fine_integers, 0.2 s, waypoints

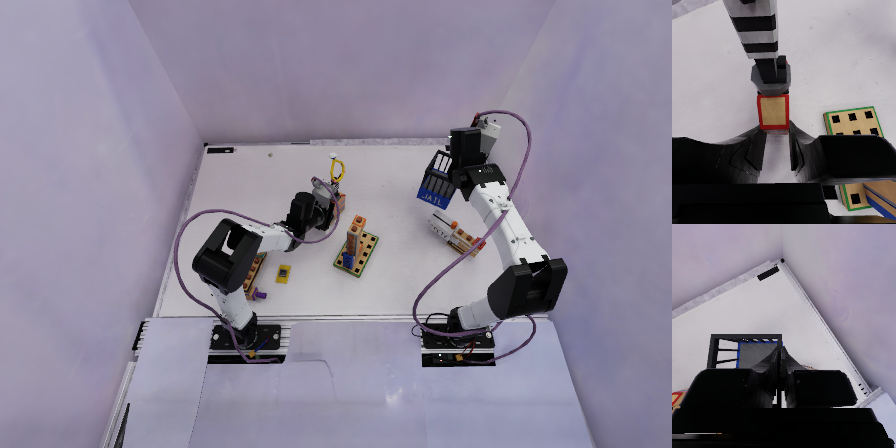R 406 -330 266, 72 -46 -51, -53 -85 1, 6. L 394 70 59, 73 -50 -47, -55 -83 3, 31. Camera -178 27 953, 51 1 -86, 0 -100 -2
40601,-33025,26613,24120,-6892,13659,576,39408,6955,5873,23457,-6886,14039,3133

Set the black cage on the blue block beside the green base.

36909,-30658,26631,24643,-5887,14194,0,39074,7954,10381,22576,-6040,15979,0
